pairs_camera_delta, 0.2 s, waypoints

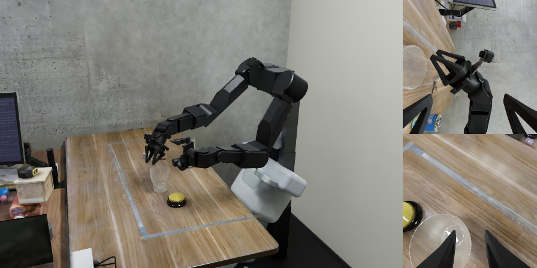R -238 129 1772, -35 89 -28, -84 -18 51, 37. L -122 74 1675, -80 -17 57, -6 -93 -35, 92. Camera 870, 0 -94 -34

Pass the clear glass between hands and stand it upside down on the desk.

R: position x=-2 y=+0 z=-2 rotation rx=+0.3 ry=-0.2 rz=+0.2 grip=+1 | L: position x=+0 y=+0 z=+0 rotation rx=+0.0 ry=+0.0 rz=+0.1 grip=-1
